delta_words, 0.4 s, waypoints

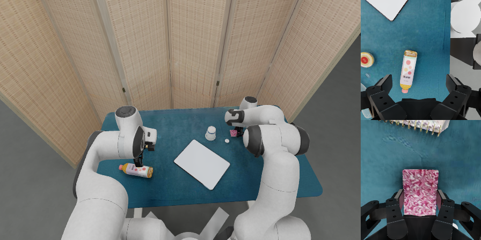R 398 1084 753, 0 100 0, 0 0 -100, 50. L -182 807 419, 1 100 0, 1 0 -100, 85. Camera 1112, 0 78 62, 100 0 0

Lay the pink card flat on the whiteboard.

R left 121 up 28 near 129 tipaway 0 close 40
